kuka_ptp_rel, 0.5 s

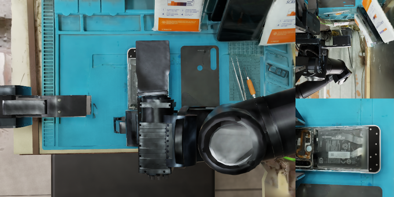R joints -66 -31 110 -126 -145 -13 -78, 218 -21 12, -1 -1 -100, 0 -100 1, 79. L joints -33 73 -69 -116 128 39 -31, 255 77 177, 0 -100 0, 1 0 100, 57. Camera 269 14 714, -1 -5 -100, -1 -100 5

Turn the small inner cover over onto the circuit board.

R: PTP_REL {A1 -0.04, A2 0.04, A3 -0.02, A4 0.43, A5 -0.01, A6 0.39, A7 0.17}
R: GRIP(79.1)
